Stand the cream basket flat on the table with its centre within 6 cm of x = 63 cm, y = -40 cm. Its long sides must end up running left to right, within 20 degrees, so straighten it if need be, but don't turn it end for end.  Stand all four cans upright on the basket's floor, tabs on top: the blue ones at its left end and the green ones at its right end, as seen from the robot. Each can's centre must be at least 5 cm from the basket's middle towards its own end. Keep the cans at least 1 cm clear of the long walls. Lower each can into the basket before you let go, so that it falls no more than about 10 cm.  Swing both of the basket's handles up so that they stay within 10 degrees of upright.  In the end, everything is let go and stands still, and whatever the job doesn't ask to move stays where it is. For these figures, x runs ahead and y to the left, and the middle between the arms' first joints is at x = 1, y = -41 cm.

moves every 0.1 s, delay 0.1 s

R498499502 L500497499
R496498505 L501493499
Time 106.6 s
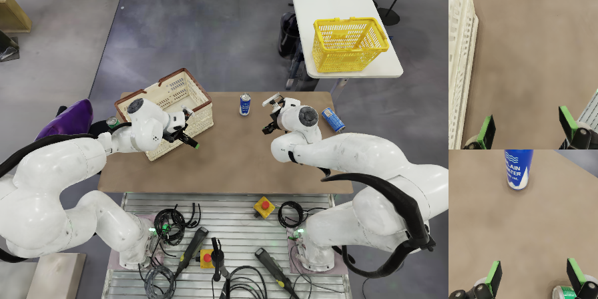C563 R551745410483587547579484559087e596632289 L459742381543590506573469439087e380635282

R489494514498500500500 L501480497500501502500
R484491521496500500500 L500470496501503505500
R474484535492499500500 L494452500502506510500
R466481543490498501500 L488442504502508514500
R461478550488498501500 L475439515501510517487
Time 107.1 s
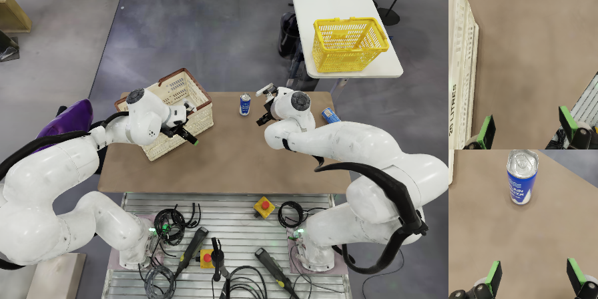C563 R542739420483590540579488560087e593633297 L458727381535594505571477433087e379636278

R462479551488498501500 L467445523500510518487
R468481543490499500500 L458458533500510517467
R471483536491499501500 L457464537499511516477
R482490522495499500500 L459475534499509513476
R488493515 L465481530499507511486
